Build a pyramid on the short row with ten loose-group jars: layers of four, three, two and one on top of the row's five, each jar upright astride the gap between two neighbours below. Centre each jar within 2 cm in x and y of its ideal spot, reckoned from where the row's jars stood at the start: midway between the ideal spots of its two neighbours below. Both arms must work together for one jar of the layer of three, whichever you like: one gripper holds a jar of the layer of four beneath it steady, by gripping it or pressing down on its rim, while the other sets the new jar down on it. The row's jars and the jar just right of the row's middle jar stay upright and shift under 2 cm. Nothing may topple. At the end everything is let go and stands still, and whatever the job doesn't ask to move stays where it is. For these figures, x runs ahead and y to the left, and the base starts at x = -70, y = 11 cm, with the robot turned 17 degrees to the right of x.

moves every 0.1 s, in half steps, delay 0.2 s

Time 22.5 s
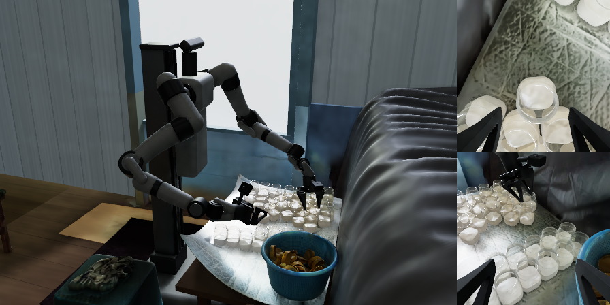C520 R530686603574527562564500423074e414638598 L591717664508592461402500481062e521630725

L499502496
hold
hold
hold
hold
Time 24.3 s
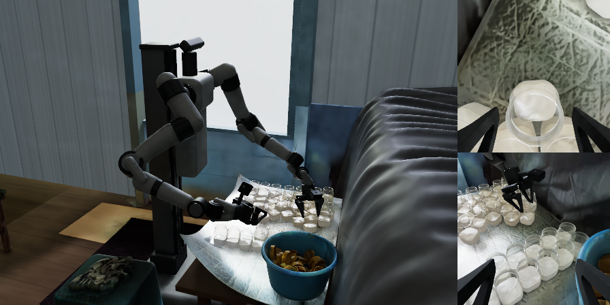C520 R530686603574527562564500423074e414638598 L591727663508591460402500481068e520633718

hold
hold
L499500498500500500495
L500500500500500500495
L499498498500500500490
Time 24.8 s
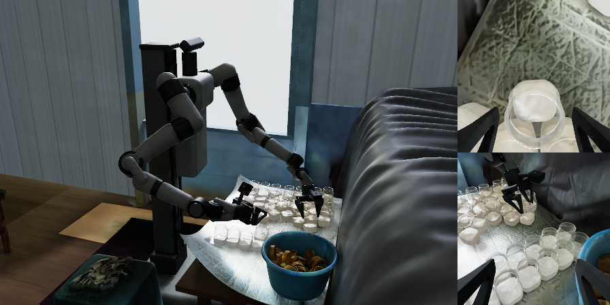C520 R530686603574527562564500423074e414638598 L591727663508592461402500480067e520633717

L499498498500500500490
L502500501500500500490
L502500501500500500490
L500500500500500500490
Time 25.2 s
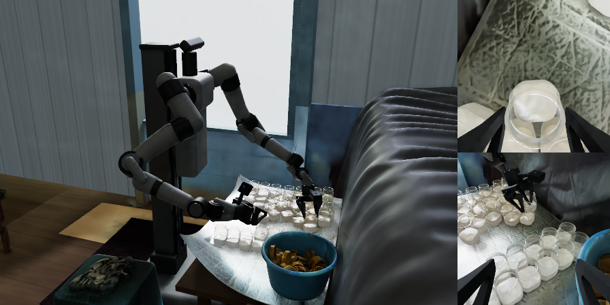C520 R530686603574527562564500423074e414638598 L591727663508592461402500480053e520633717

L499498498500500500490
L500500500500500500490
L501500502500500500495
L501500502500500500495
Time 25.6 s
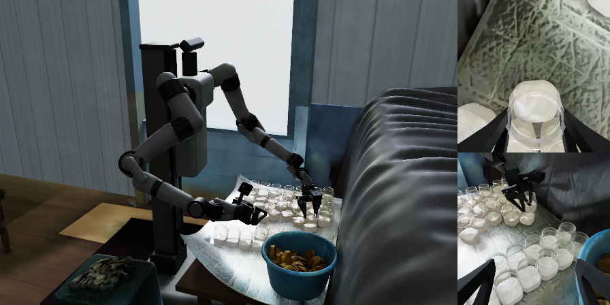C520 R530686603574527562564500423074e414638598 L591727663508592461402500480045e520633717

L500486500500500500495
L499472498500500500505
L499456488
L497448480
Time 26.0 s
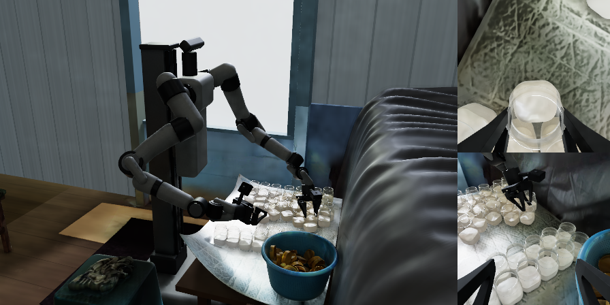C520 R530686603574527562564500423074e414638598 L591726663509591460402501480045e520633718

L496440460
L498436447
L497440433
L493444425
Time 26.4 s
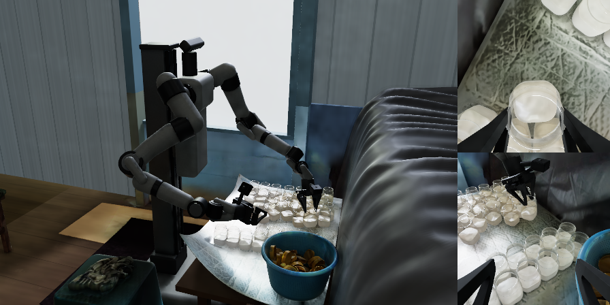C520 R530686603574527562564500423074e414638598 L589717658509592461402500480045e520632721

L489450420
L493454421
L498464436
L496470439
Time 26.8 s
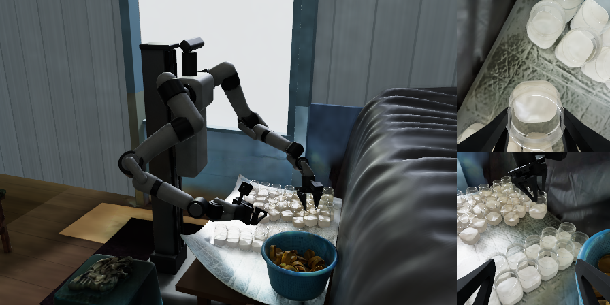C520 R530686603574527562564500423074e414638598 L587708644508592461402500480045e522631717

L493478444
L494484448
L496484455
L501488473
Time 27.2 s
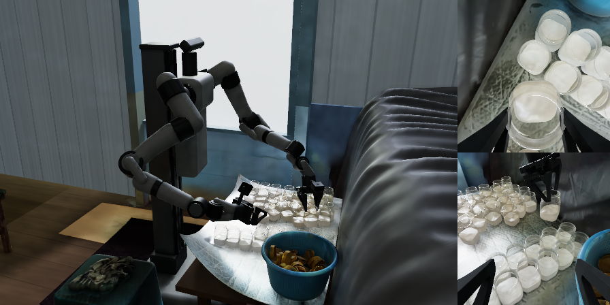C520 R530686603574527562564500423074e414638598 L584703632507591460402499480045e523630710

L501494479
L500500484
L499500482
L499498482
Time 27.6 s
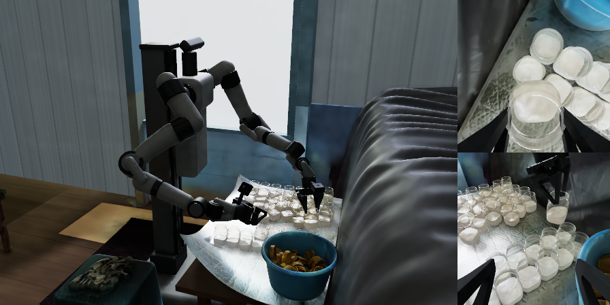C520 R530686603574527562564500423074e414638598 L584702627508591460402500480045e524630705

L500500484
L500500484
L500500484
L500498485
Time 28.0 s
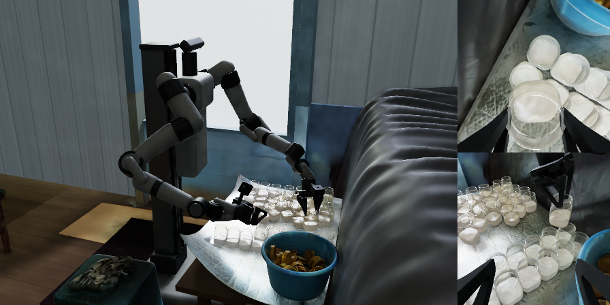C520 R530686603574527562564500423074e414638598 L583703624508591460402499480045e524630702

L502496493
L503496497
L504498499
L504498499
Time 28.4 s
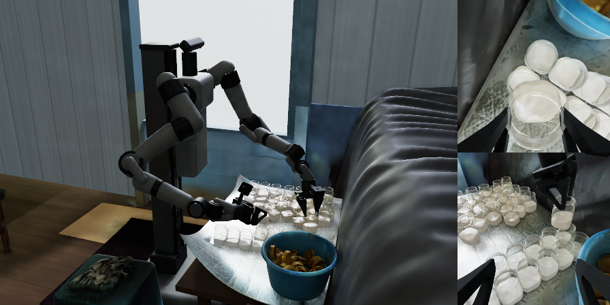C520 R530686603574527562564500423074e414638598 L582703622508591460402500480045e524630700

L504498499
L501496498
L502496499
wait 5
L500504500
L499510498
L502516499
L499518498
L497518497
L497512497
L498512499
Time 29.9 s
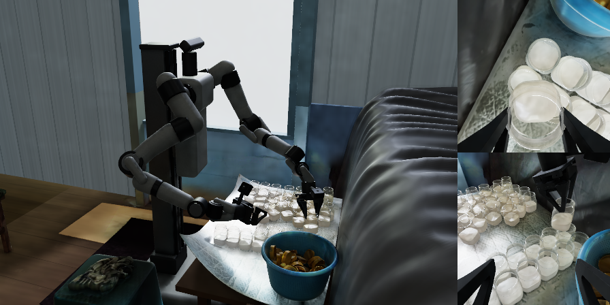C520 R530686603574527562564500423074e414638598 L583705622508592461402501481045e524630699

L496516499
L496516499
L496512499
L497506497
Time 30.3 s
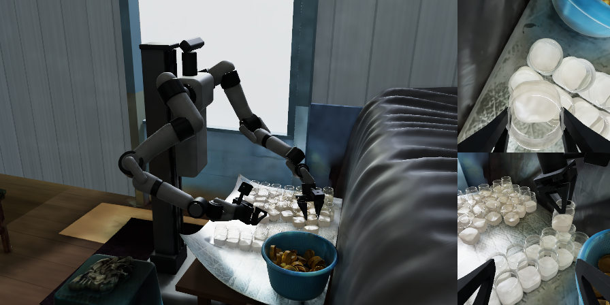C520 R530686603574527562564500423074e414638598 L583707622509592461402501481045e524630698

L498504499
L498504499
L498504499
L498504499
L498504499
hold
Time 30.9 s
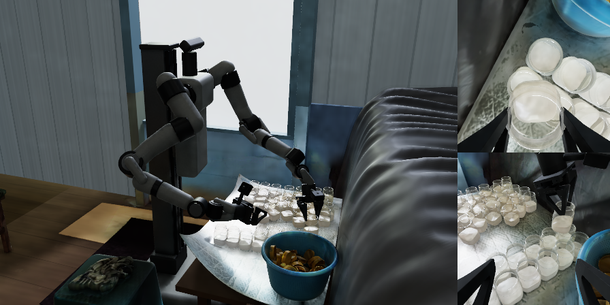C520 R530686603574527562564500423074e414638598 L583707621509592461402501481045e523630698

L496502501
L496502501
L496504501
L497504503
hold
L498500501501500502525
L498500499501500502525
L500478500500500500516
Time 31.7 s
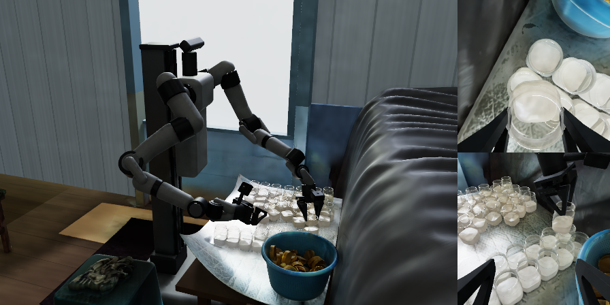C520 R530686603574527562564500423074e414638598 L583707621509591461402501481049e523630698

L502460499
L499456527500494500500
L495466557502486501500
L492488579504482501500
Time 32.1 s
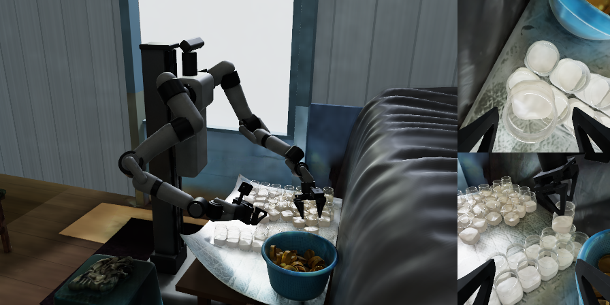C520 R529686603574527562564500423074e414638598 L582703621509591460402500479068e523631700

L483514585507482502500
L485518585505482503500
L494508553502488501500
L493508552504488499500
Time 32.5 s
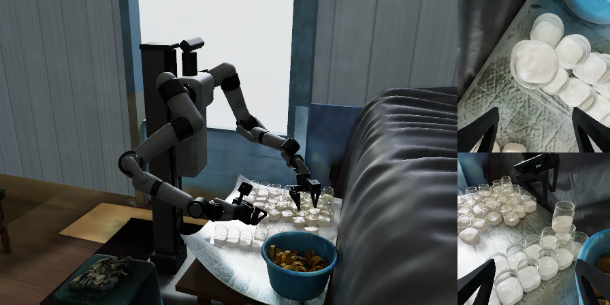C520 R529686603574527562564500423074e414638598 L580701635512592463405500469068e520634711

L489508559502484499500
L487514574502482501500
L490516556505488503500
L489514551505488503500
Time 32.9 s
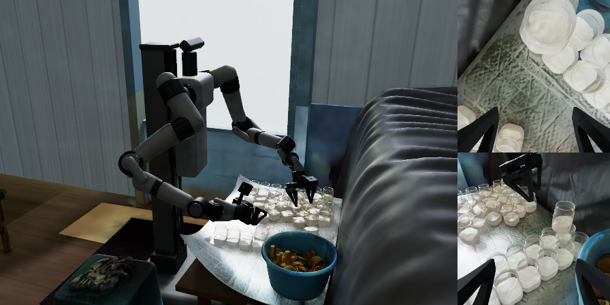C520 R530686603574527562564500423074e414638598 L578702646516592465408501460068e515638719

L490508556502486501500
L489516575502482501500
L488518555503488503500
L484518550503488503500
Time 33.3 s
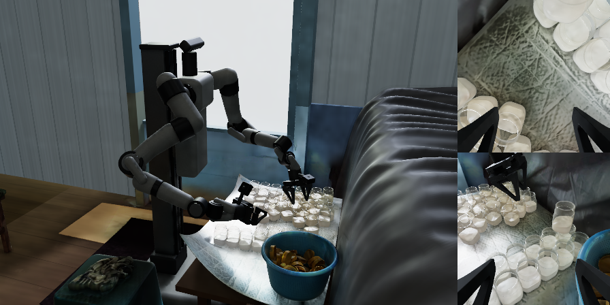C520 R530686603574527562564500423074e414638598 L576705657518593468413500451068e509641725

L488514557502486501500
L486520572504482501500
L487518553505488503500
L485518543501490504500
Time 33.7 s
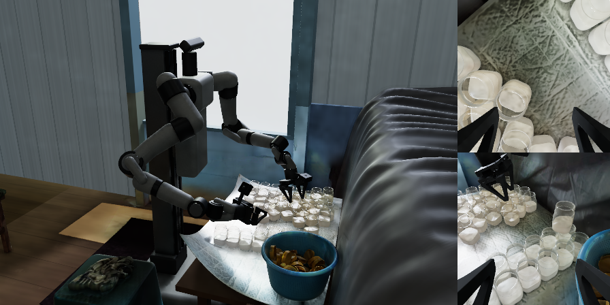C520 R530686603574527562564500423074e414638598 L574709669521594471418500442068e503643730

L490516548501486502500
L492518554502486499500
L488518540502490501500
L494508524
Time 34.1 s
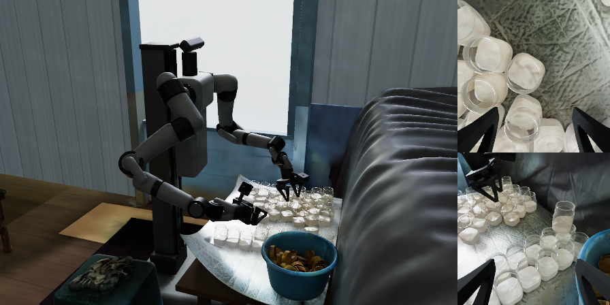C520 R530686603574527562564500423074e414638598 L572713679521594475424500435068e497645734

L503504518499494498500
L502506516
L499510513500496500500e498498507
L501506510500496500500
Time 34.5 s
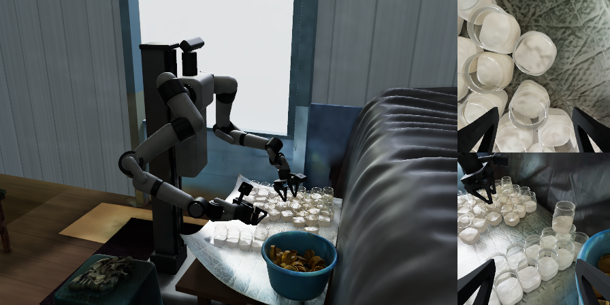C520 R530686603574527562564500423074e414638598 L570716685522595477428500431068e493646736

L504506515
L506504515500496500500
L500510515501496502500
L499508513
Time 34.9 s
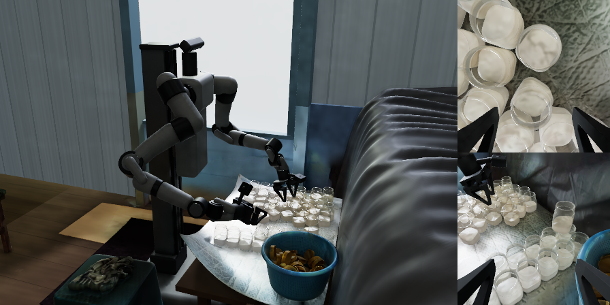C520 R530686603574527562564500423074e414638598 L570717687523595477429500429068e492646736

L502504506
hold
L504498501
L504498501
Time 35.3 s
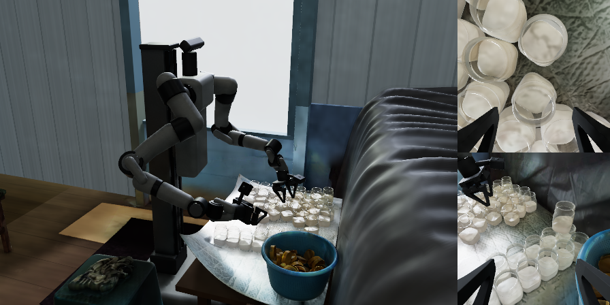C520 R530686603574527562564500423074e414638598 L569719689522595478430500428068e491646736

L504498501
L504498501
L504498501
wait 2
L501512504499498498500
L499524504
L497520505
L493518498
L497518495
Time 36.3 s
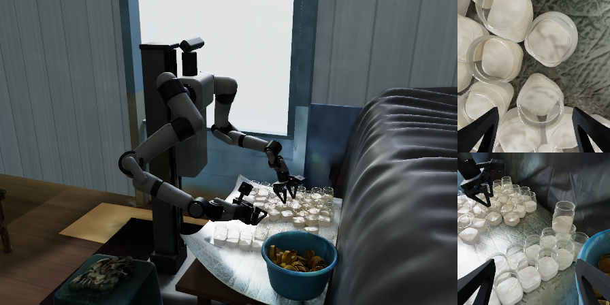C520 R530686603574527562564500423074e414638598 L570721690523595478431500428068e491646736

L497518497
L499514498
L499512498
L499514496
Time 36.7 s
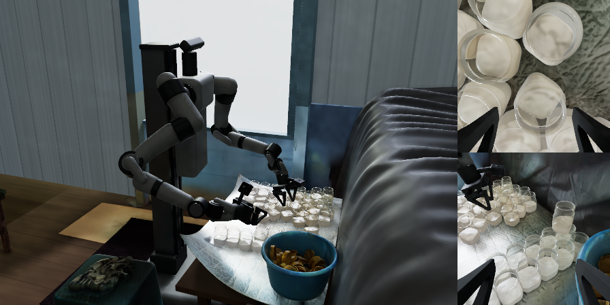C520 R530686603574527562564500423074e414638598 L570724690523595478431500427068e490647735

L501514496
L501512496
L499506496
L498500494
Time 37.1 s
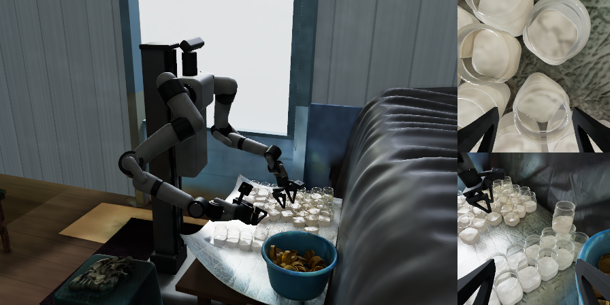C520 R530686603574527562564500423074e414638598 L570727691523595478432500427068e490647734

L500500494
L500498494
L501500496
L501498496
L501498496
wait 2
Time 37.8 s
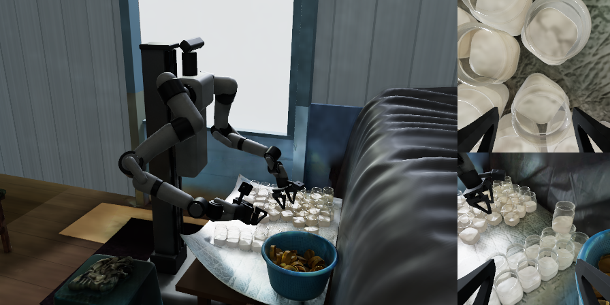C520 R530686603574527562564500423074e414638598 L569728691523595478431500427068e490648734

hold
L500500500501500502495
L500500500501500502495
L500500500500500500490
L501500502502500499490
L499500502500500500490
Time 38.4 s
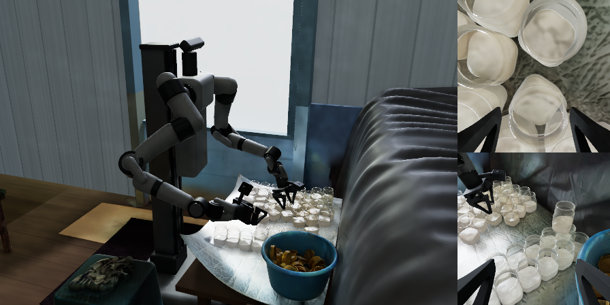C520 R530686603574527562564500423074e414638598 L569728690523595478431500428062e490648734

L498500501501500502490
L498502501501500502490
L500500500500500500490
L500500500500500500490
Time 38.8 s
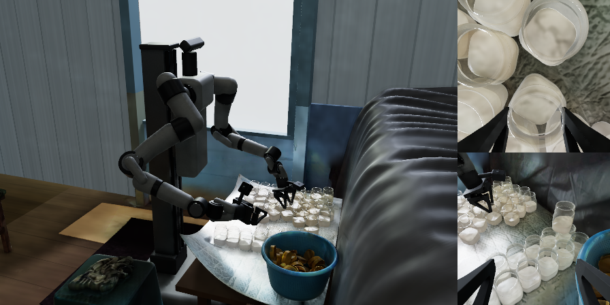C520 R530686603574527562564500423074e414638598 L569728690523595479431500428046e491648734

L500500500500500500495
L500500500500500500495
L500480500500500500495
L500458500500500500505
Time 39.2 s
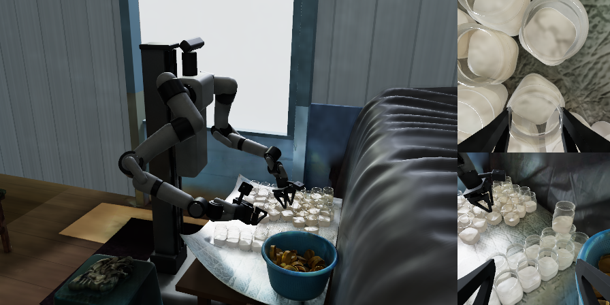C520 R530686603574527562564500423074e414638598 L569728690523595479431500428044e491647734

L501428498
L499416498
L502400501
L501392502
